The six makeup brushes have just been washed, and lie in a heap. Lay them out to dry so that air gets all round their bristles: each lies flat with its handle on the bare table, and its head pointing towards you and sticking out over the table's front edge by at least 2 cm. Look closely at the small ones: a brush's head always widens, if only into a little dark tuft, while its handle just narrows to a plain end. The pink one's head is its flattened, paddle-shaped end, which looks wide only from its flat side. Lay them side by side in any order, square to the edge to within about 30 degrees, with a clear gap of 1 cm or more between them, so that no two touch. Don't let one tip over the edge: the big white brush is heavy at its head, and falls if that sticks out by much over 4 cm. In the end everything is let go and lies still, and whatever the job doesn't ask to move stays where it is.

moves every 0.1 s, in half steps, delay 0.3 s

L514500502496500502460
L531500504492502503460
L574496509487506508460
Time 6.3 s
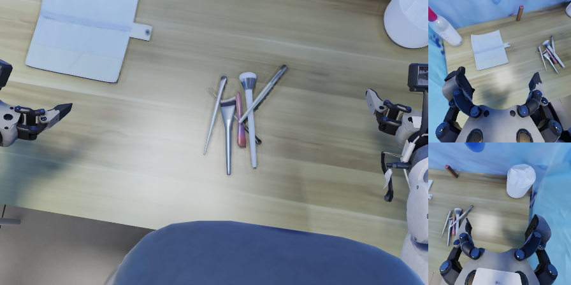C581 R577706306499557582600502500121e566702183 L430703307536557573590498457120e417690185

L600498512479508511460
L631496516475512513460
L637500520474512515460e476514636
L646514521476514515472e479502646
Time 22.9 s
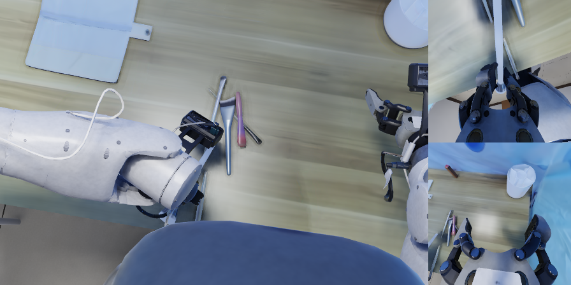C581 R577706306499557582600502500121e566702183 L486745267509599496584490446010e409648275

L480544484500482502491
L494548487
L498538498e526498515
L498526496e529484521
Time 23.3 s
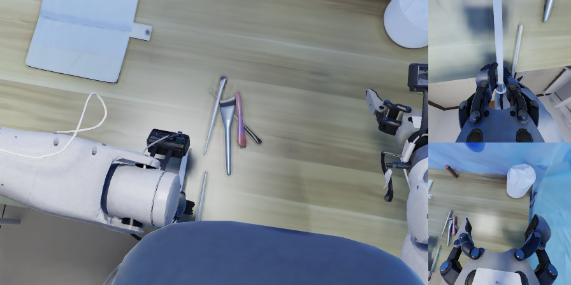C581 R577706306499557582600502500121e566702183 L482750260513599499597487482010e405648273

L497512504500500502514
L497504504500500502513
L498500502500500500510
hold
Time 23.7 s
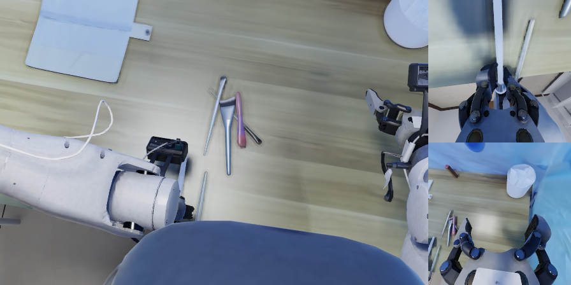C581 R577706306499557582600502500121e566702183 L481756258513599499598487483011e408649274

hold
hold
hold
hold
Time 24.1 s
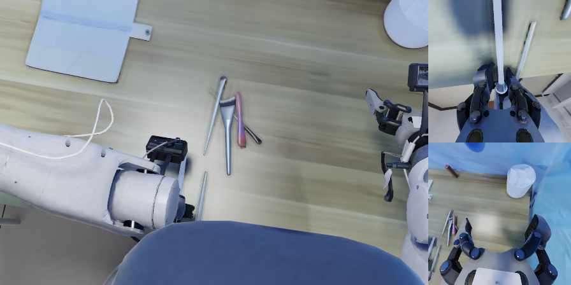C581 R577706306499557582600502500121e566702183 L481756259513599499598487483021e408649274

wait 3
L500492500
L500484500
L502468504
L505454509e510454519
L516462536502502502500e534444530
L524478562505506505500
L537492590503506508500
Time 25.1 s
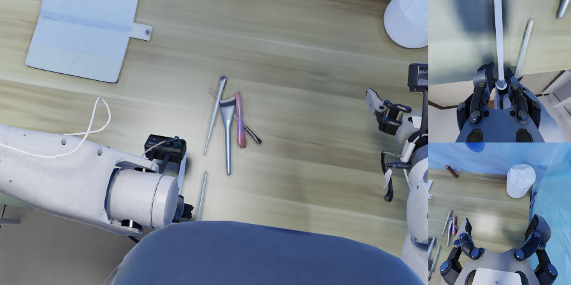C581 R577706306499557582600502500121e566702183 L481752259513599498598487484021e408646275

L544496610503504508500
L549496625507504509500
L549498623505506509500e597462520
L546500609505506507500e594468515
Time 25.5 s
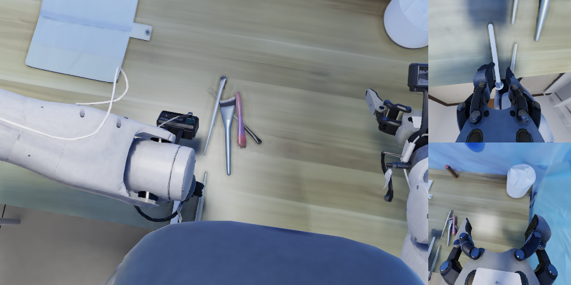C581 R577706306499557582600502500121e566702183 L485749268509600497598490481021e415638280

L535500603507504509500
L522510568505502505500
L517518542502502504500
L506520515
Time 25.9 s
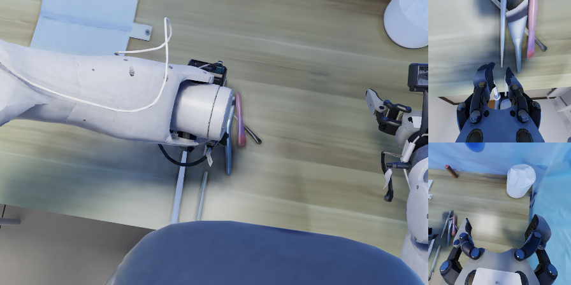C581 R577706306499557582600502500121e566702183 L494748291504600499597496477021e433632284

L504516502
L500510498
L500504498
hold
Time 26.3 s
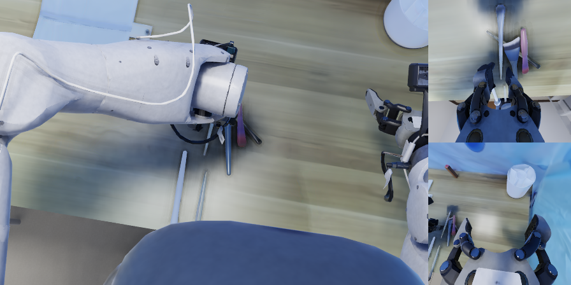C581 R577706306499557582600502500121e566702183 L498750301501600501597500476021e441633284

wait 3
L502506498
L504512498
L502522498
L500530500
L500526500
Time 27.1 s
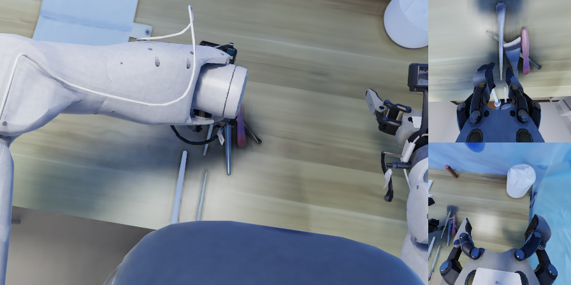C581 R577706306499557582600502500121e566702183 L498752300500600500597500476021e442634284

L500518500
L500508500500500500479
L500504500500500500479
L502502500500500500489
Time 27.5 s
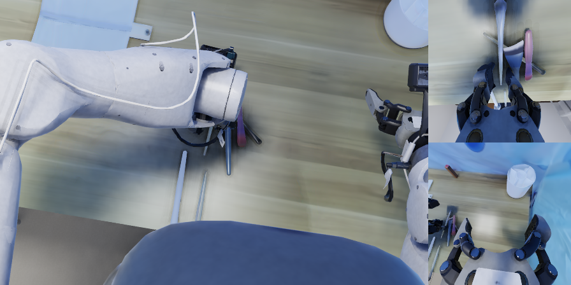C581 R577706306499557582600502500121e566702183 L498756300500600500597500476021e443637283

hold
hold
hold
L500492498
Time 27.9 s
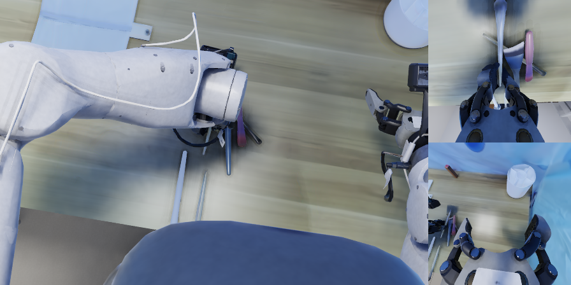C581 R577706306499557582600502500121e566702183 L498757301500600500597500476004e444637283

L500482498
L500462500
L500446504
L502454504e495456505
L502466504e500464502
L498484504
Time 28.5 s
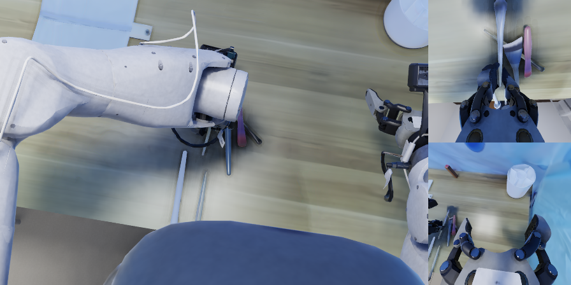C581 R577706306499557582600502500121e566702183 L498753300500600500597500475004e443635283

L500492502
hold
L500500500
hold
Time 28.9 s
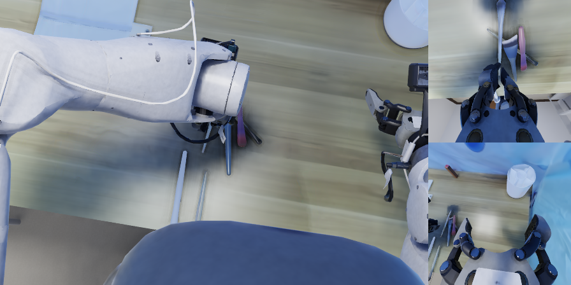C581 R577706306499557582600502500121e566702183 L498748301500600500597500476000e442629284

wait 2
L501504506500502500516
L500510514500506500516
L498522518502506500514
L498534514502506500500
L499540506
L498538502
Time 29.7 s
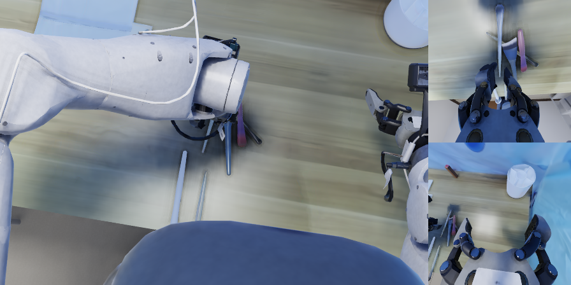C581 R577706306499557582600502500121e566702183 L498748302501600500596499474013e443629284

L498528500
L498520500
L500510500
L500504500
